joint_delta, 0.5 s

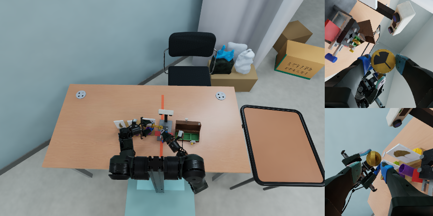R joints -9 14 -24 80 73 33 -1, 292 -21 195, 80 60 6, 29 -28 -92, 30. L joints -12 -2 -14 74 -78 23 74, 336 49 187, 44 -84 -31, 50 -6 86, 40. Camera -179 -37 1311, 50 2 -87, 1 -100 -1

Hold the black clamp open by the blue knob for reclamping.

R453500509454246523677506 L510491574559577398464460
